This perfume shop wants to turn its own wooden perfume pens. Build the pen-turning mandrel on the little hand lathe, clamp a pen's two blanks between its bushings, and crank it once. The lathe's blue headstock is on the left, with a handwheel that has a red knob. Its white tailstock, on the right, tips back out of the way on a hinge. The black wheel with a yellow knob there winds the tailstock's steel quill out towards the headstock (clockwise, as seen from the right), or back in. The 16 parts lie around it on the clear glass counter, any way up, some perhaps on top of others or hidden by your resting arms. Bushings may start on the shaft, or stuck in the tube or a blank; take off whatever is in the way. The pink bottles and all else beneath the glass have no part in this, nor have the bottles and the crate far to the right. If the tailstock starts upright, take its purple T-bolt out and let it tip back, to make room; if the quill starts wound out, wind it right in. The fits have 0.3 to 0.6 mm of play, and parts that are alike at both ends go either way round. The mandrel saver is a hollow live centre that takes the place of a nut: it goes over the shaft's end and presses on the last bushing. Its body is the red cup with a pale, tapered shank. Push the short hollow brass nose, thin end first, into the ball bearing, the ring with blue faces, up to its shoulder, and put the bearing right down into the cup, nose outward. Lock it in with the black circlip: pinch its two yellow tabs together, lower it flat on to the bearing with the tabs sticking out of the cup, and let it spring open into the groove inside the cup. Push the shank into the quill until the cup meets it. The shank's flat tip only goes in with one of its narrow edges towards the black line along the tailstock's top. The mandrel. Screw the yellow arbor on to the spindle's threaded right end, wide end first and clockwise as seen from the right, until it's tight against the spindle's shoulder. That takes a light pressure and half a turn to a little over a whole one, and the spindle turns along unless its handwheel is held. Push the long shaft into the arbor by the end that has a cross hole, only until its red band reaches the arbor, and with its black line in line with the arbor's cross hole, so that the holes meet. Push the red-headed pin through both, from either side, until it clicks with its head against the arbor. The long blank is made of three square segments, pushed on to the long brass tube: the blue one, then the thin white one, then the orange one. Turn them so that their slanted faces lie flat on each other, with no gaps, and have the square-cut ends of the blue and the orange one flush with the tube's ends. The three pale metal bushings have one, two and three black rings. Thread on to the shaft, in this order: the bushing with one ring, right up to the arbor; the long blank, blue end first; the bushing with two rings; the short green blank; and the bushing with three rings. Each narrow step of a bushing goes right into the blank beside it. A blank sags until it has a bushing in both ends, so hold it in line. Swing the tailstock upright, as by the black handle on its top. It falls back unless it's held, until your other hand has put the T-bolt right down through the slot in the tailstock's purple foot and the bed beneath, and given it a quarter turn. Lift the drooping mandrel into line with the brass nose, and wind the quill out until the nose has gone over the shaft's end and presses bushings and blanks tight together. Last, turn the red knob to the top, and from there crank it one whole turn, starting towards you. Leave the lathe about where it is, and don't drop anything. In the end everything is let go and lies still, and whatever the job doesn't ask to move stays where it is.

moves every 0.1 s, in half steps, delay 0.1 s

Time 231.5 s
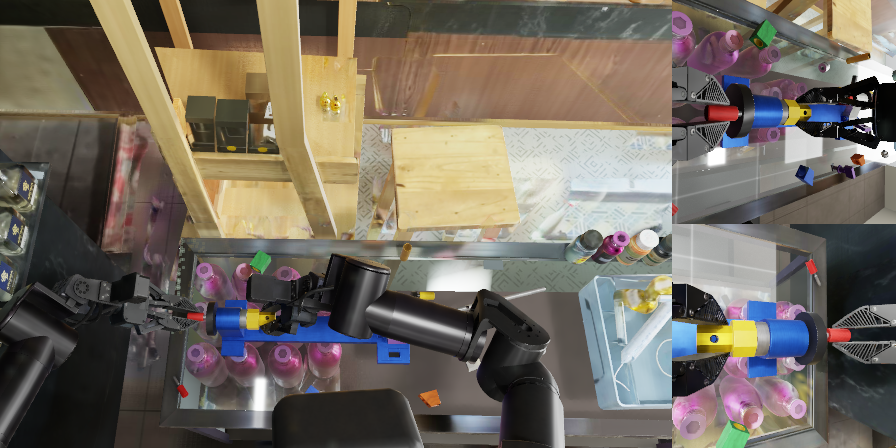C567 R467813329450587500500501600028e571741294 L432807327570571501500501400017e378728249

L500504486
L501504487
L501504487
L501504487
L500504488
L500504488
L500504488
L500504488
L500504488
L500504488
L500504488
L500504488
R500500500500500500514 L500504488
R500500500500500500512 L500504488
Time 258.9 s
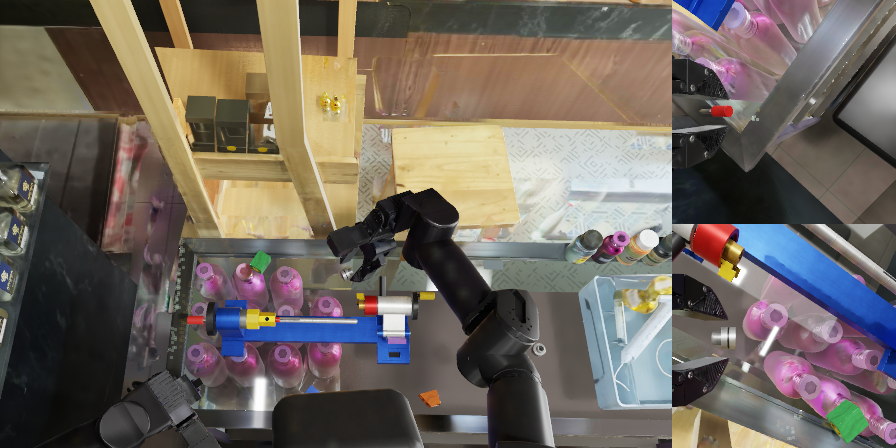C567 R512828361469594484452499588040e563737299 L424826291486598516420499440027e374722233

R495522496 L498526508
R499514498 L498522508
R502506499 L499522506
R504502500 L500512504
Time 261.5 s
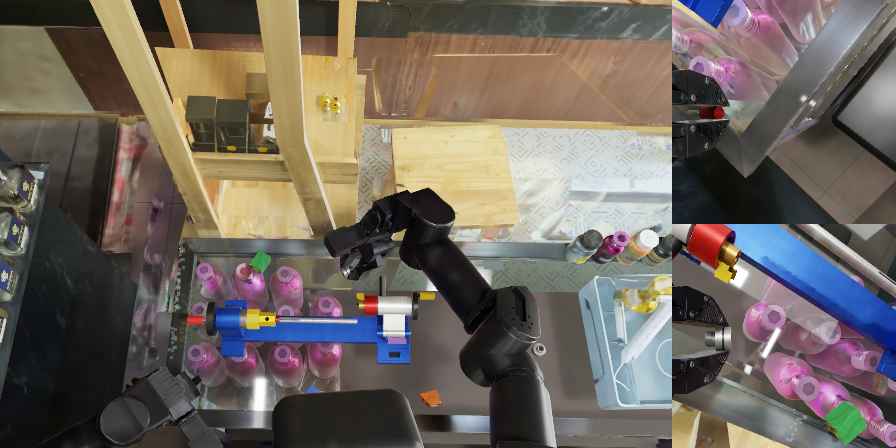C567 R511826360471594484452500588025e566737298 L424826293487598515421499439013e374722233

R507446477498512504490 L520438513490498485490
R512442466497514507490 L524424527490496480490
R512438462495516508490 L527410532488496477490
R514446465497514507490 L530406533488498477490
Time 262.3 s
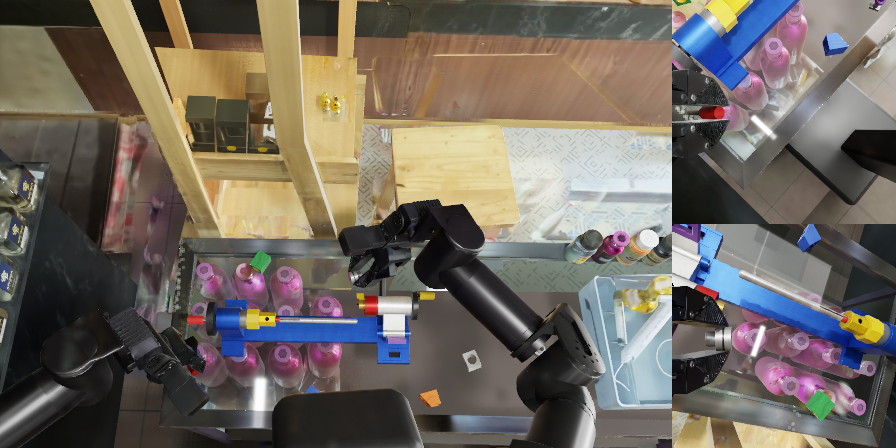C567 R515806349462591487469501595025e589740287 L436797299517599497426510433013e370708242

R519498448492522510490 L522470531491496482490
R524504437490526511490 L525486532487496480490
R523506428489528512490 L526494533484496479490
R524510433489526512490 L520504532474498478490
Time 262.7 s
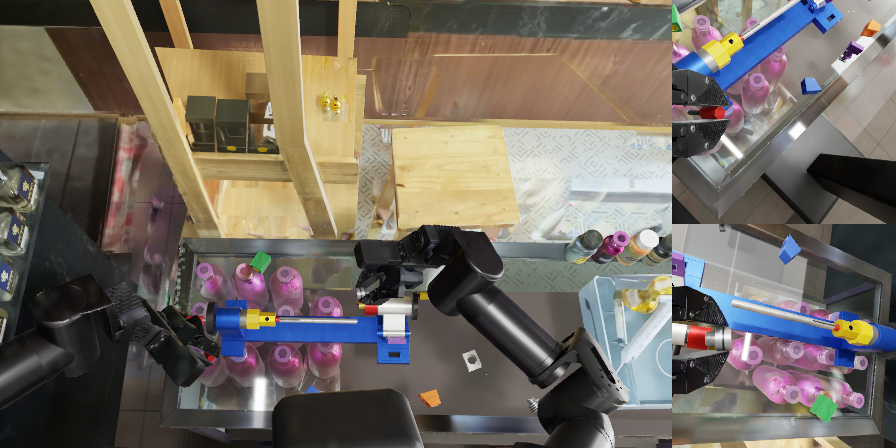C567 R518806339453588489486505599025e597744277 L444791306536593490432518429013e371694256

R522510441489522509490 L545510531467496466490
R517508456493516507490 L553514540464494461490
R513506468496512505490 L562518539460494459490
R508504483497506502490 L558522536462494462490
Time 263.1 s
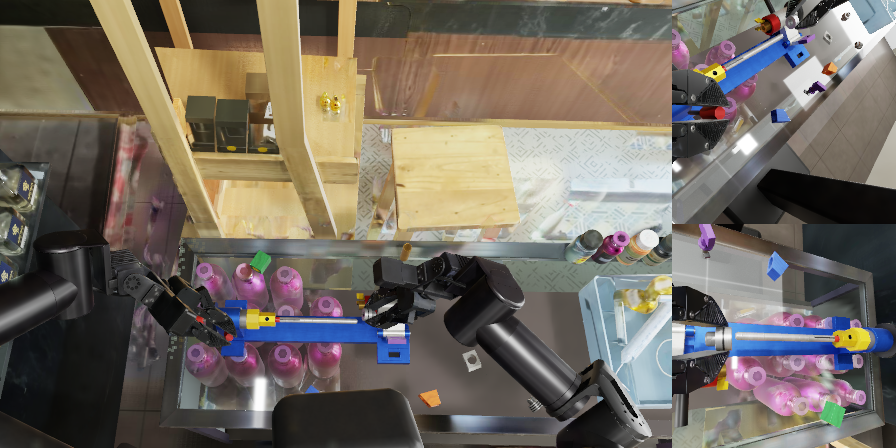C567 R522807329446584491499510600025e603746266 L455788315560576474441520422013e381688279

R505502492 L554524530464496466490
L544522522470498471490
L540522515475500475490
L531520509482500483490
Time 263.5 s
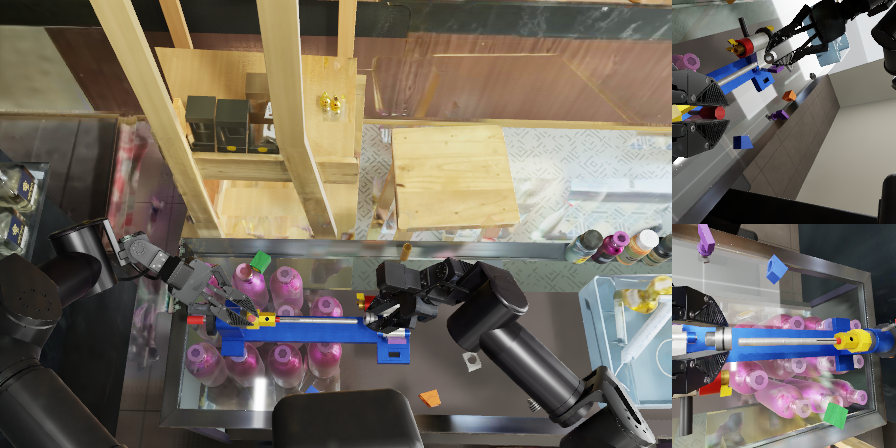C567 R522807327446584491500511599025e604746264 L464788322577551462448516416013e394705294

L525524506486500490490
L514524503491500494490
L508530502
L504520500
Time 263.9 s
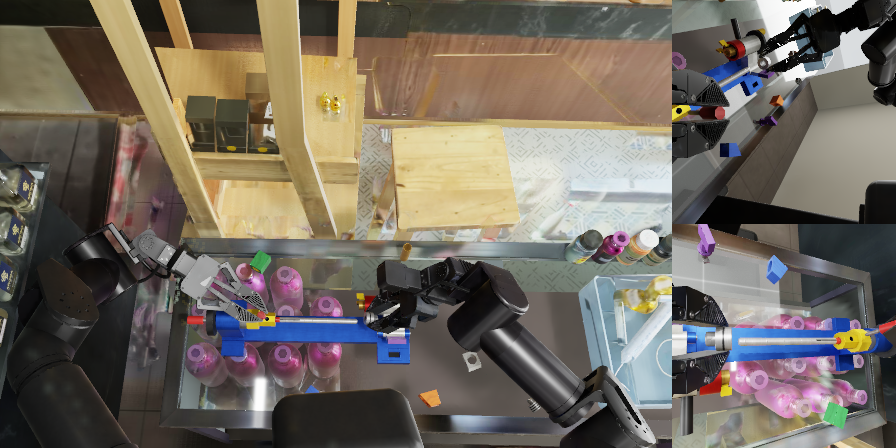C567 R522807328446584491500511599025e604746264 L468792324580542458449513415013e400716296

L506508498
L504500500
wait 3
L504506502503500501490
L504510502
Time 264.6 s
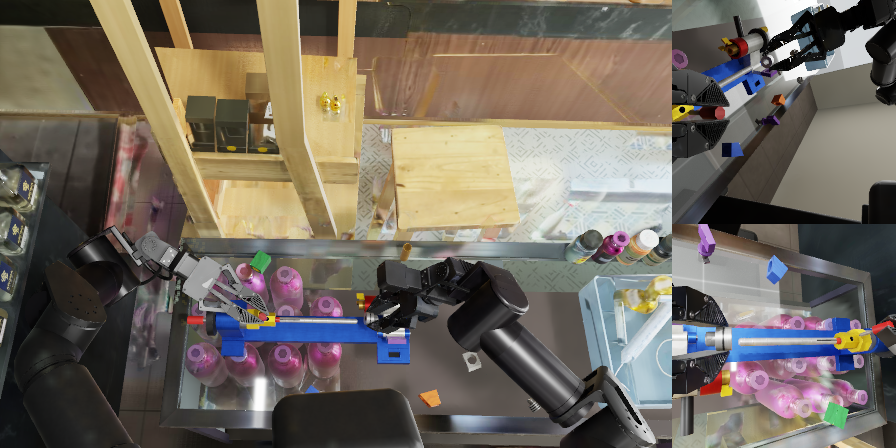C567 R522807327446584491500511599025e604746264 L468794324580542458449512415013e402719296

L504512502
L504514502503500501490
L503508501
hold
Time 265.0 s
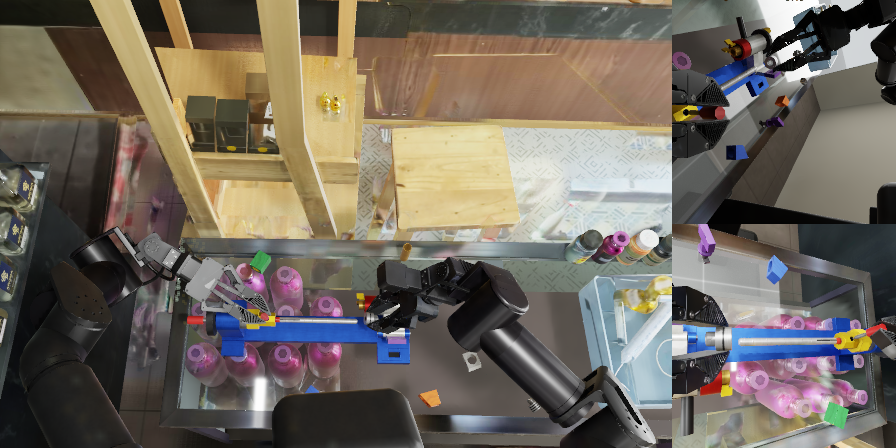C567 R522807327446584491500511599025e604746264 L469796325580543459449514415013e403720297

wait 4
L500504500
L501506502
L501510502
L500512500
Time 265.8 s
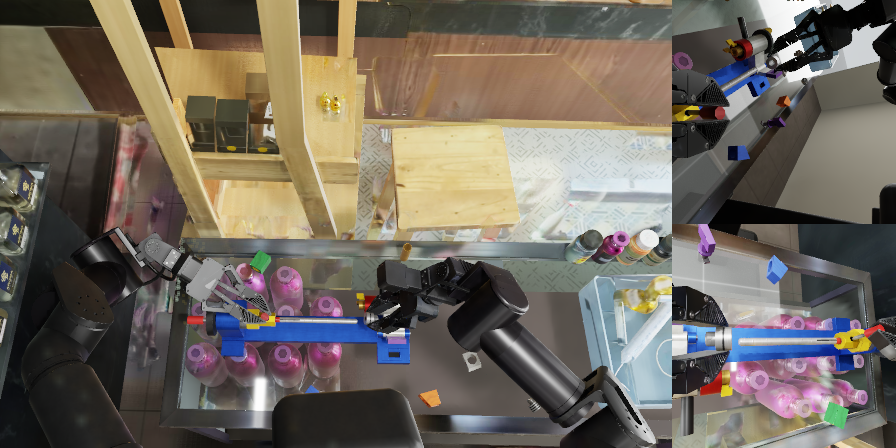C567 R522807327446584491500511599025e604746264 L469797325580544459449514415013e404721297

L500514500
L500516500
L501512502
L501512502
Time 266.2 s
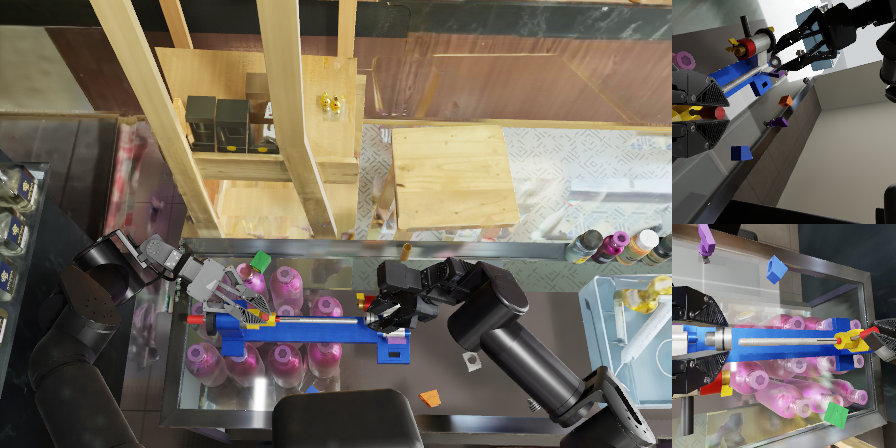C567 R522807327446584491500511599025e604746264 L469800325580544459449514415013e405724296

L501512502
L500510500
L502506499
hold
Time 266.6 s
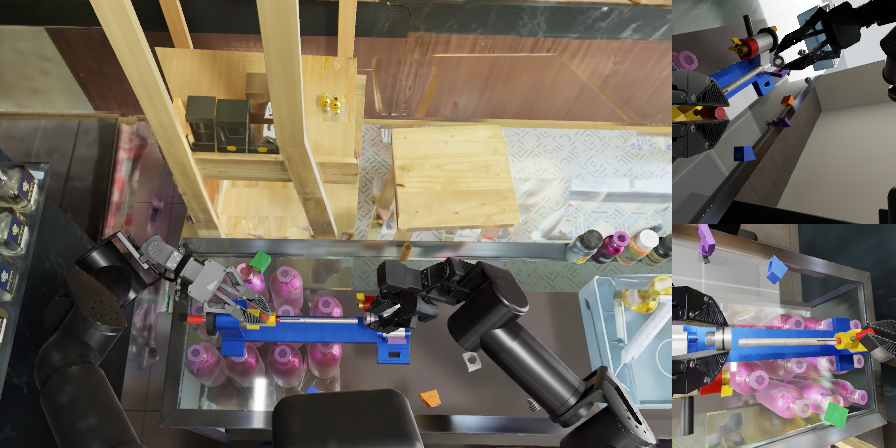C567 R522807327446584491500511599025e604746264 L469801326580544459449514415013e407726296

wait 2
L501508502
L501512502
L501516502
L501510502
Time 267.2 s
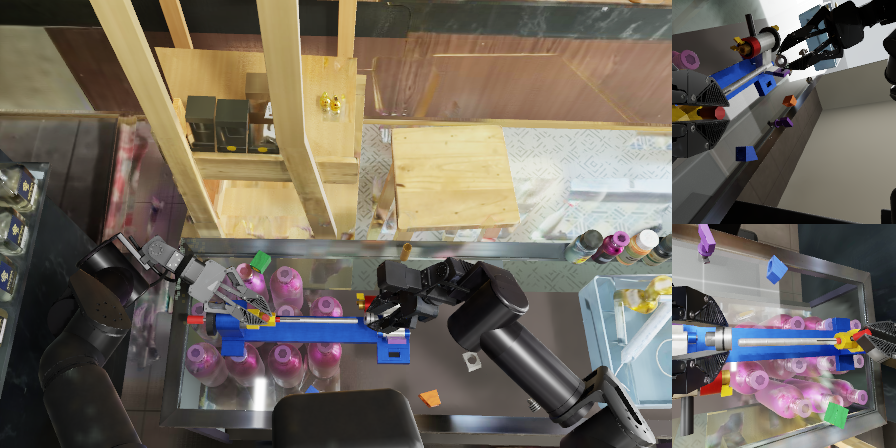C567 R522807327446584491500511599025e604746264 L469803326580544459449514415013e408728296

L501512502
L501512502
L501510502
L501506502
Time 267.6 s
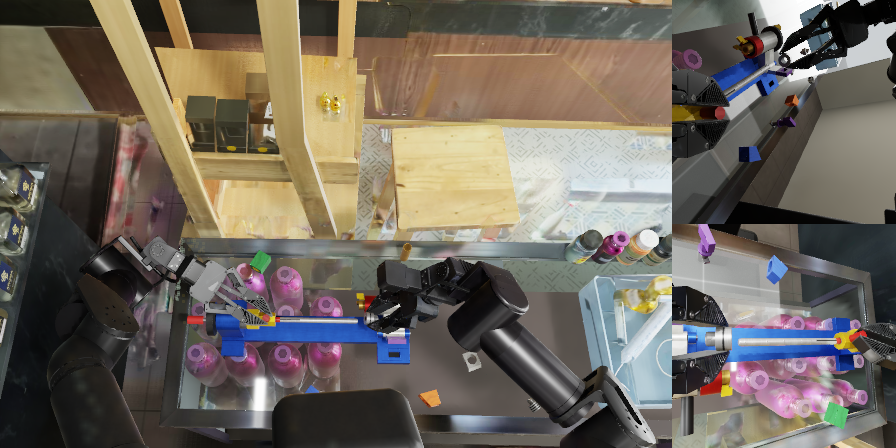C567 R522807327446584491500511599025e604746264 L469805326580543459449514415013e410731295

L501506502
L501504502
L501504502
L501504502
L501504502
L501504502
L501504502
L501504502
L501504502
L501504502
L501504502
L501504502
L501504502498498501516
L500502500500498500516
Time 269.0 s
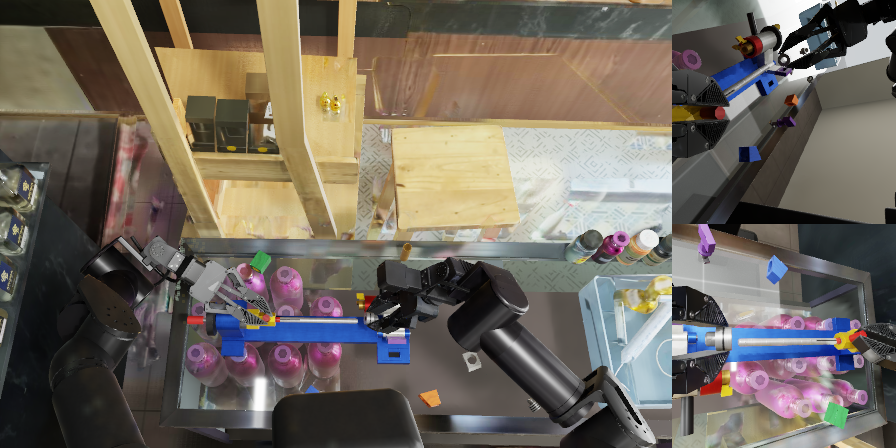C567 R522807327446584491500511599025e604746264 L469805326580543459449515416014e411732295

L500502500500500500513
L498500497500502500505
hold
hold
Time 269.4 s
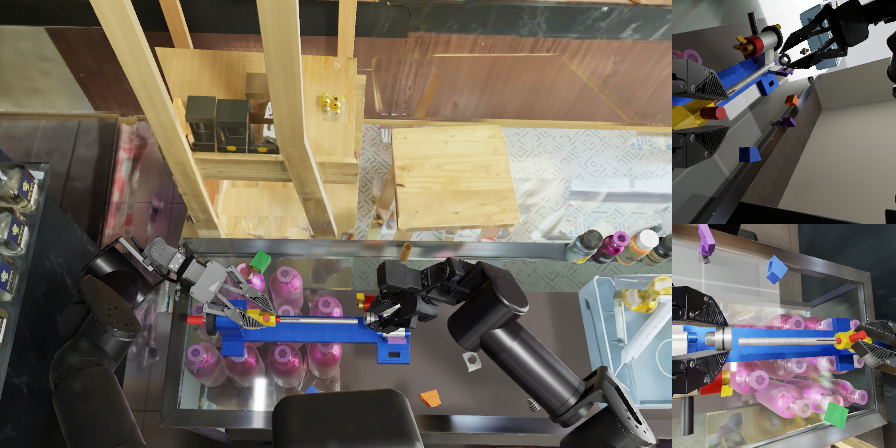C567 R522807327446584491500511599025e604746264 L469805326580543459449514415027e411732295

hold
R503508501500500493490 L488494507
R504516500501500487490 L475488513
R502520499501498483490 L467484519
R502524499502496480490 L462484519498496501500
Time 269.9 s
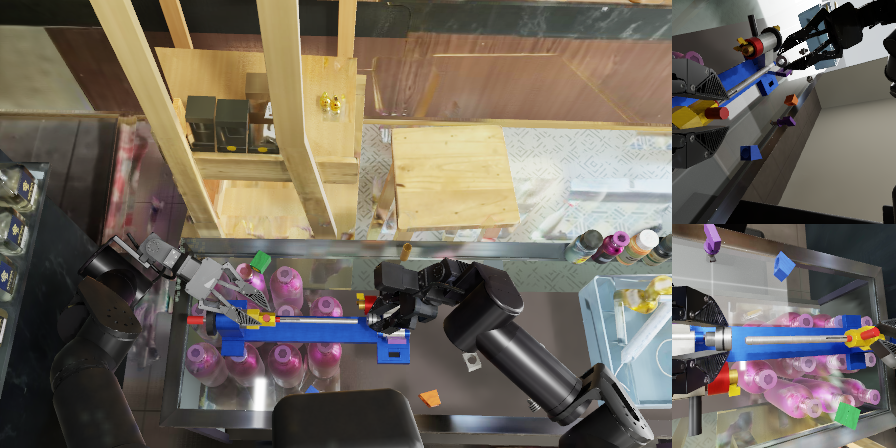C567 R524810327451587491502511599025e604746265 L466803327580543458448515416028e410732295

R496520500502496485490 L468486513499490503500
R490514499501496487490 L474488504499488503500
R481506500500498493490 L484484489499482503500
R472500501 L494486480500474504500
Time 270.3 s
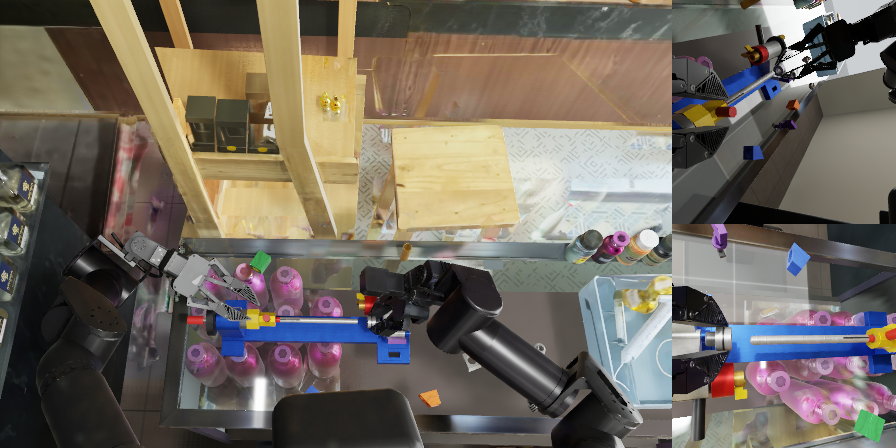C567 R524814327461592491501510599025e601746269 L462801329582544464454514412028e405728293

R482500502 L496480467500466504500
R492500503 L498476466500460504500
L501476457498454501500
R497498502 L506478456500450496500
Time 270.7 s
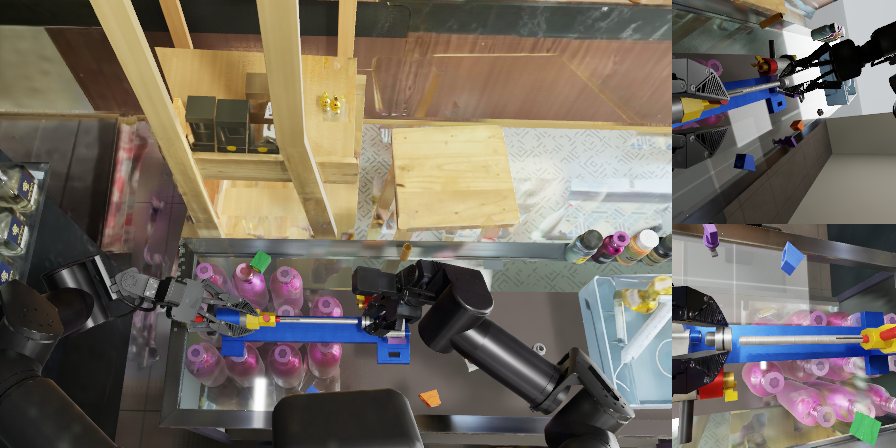C567 R521814327462592491501510599025e599747271 L463800323586547482473512404028e390713289

L508484452498452489500
L508490452497454488500
L506498454496460486500
L506504456495466484500
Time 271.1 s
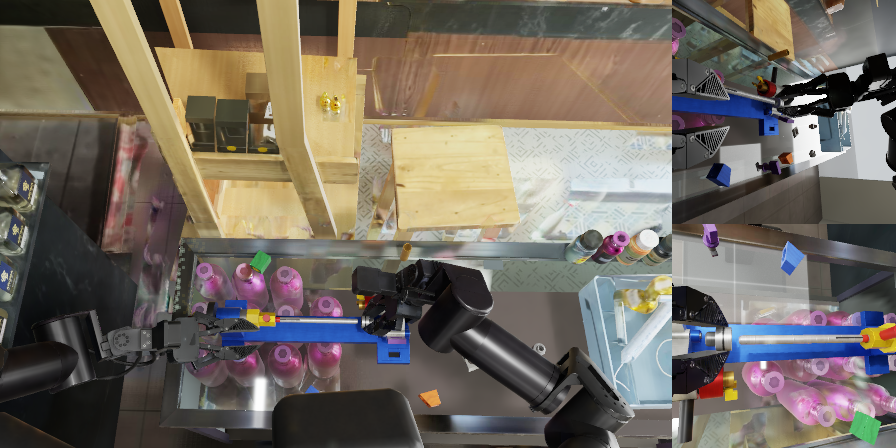C567 R521814327462592491501510599025e599747271 L465798314590541516511513401028e378707272

L505524459495474484500
L506538461495478484500
L507560458494478483500
L510572451494478480500
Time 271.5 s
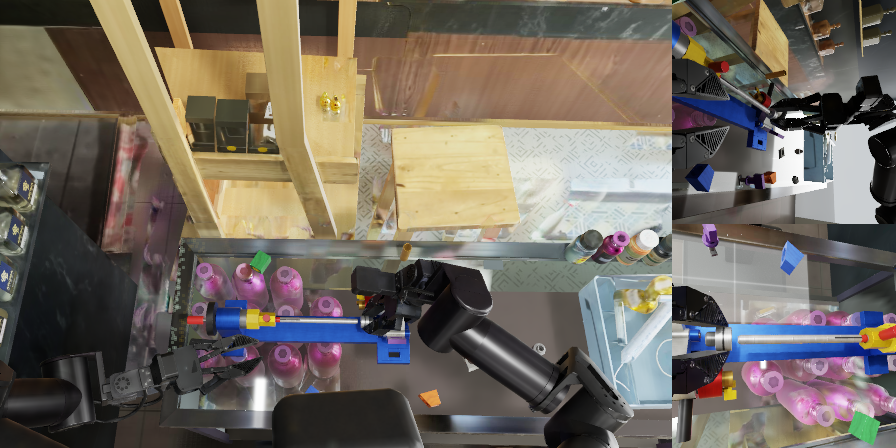C567 R521814328462592491501510599025e599747271 L466801309589530534533510406028e378715269

L509578447493482481500
L510572449492484484500
L509556459494486490500
L508540467495490492500
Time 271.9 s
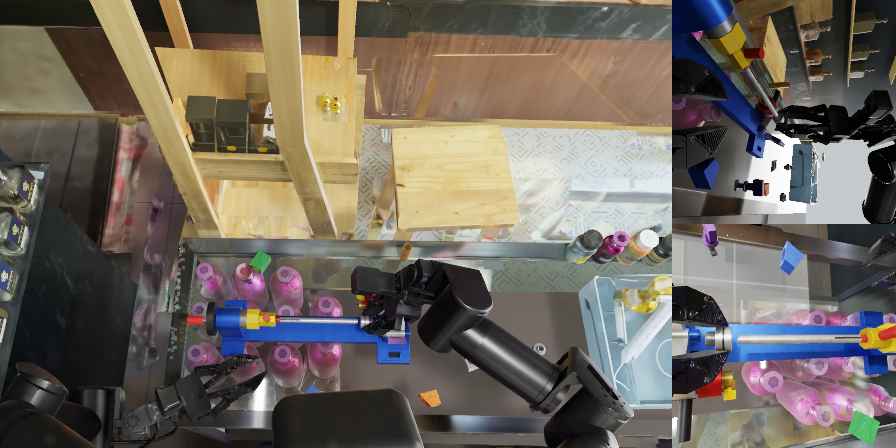C567 R521814328462592491501510599025e599747271 L467812303587519546547503412028e387733269

L504520483497496495500
L502512492
hold
hold
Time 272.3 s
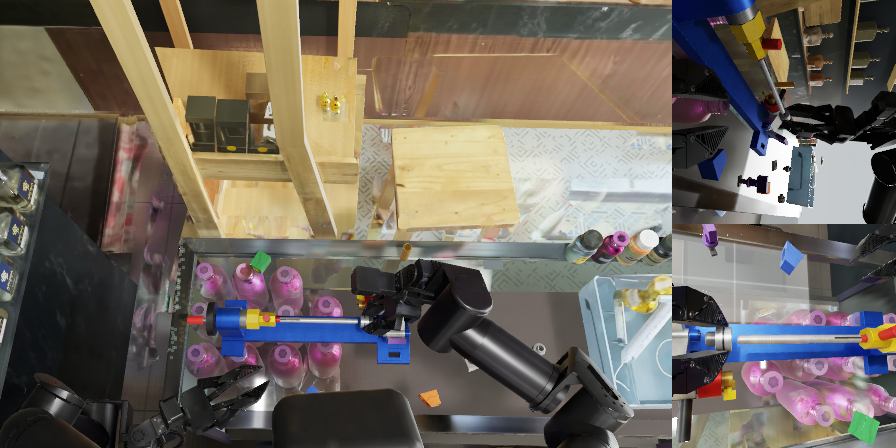C567 R521814328462592491501510599025e599747271 L468816300586518548549500413028e391739267

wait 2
R498500501
R494502502501500497490
R496502500
R493500500
R494500502
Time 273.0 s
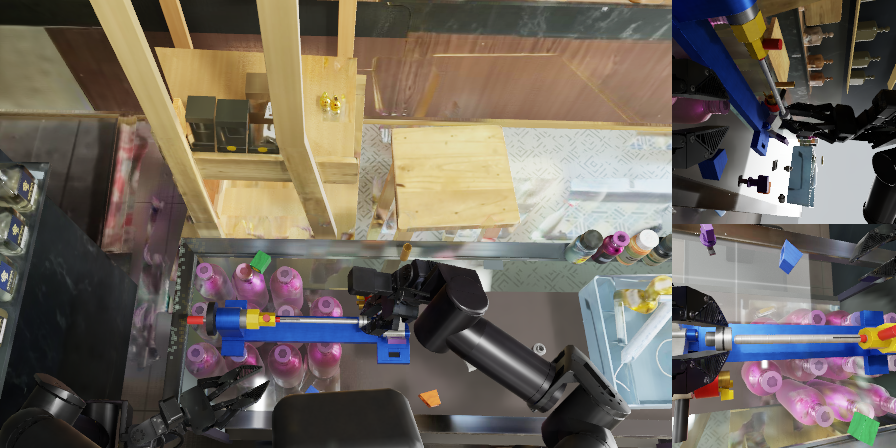C567 R520814328463592491501510600025e598747272 L468816300586518548549500413028e391740267

R494500502
R496502500
R493502500
R493500500
